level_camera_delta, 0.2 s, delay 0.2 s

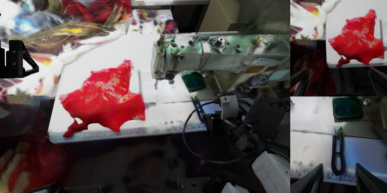R 262 499 205, -15 72 68, 98 0 21, 51. L -283 252 205, -2 89 45, 100 -1 7, 98. Camera 564, 3 87 49, 100 -3 0

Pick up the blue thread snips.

R502530518506500498501 L500500500
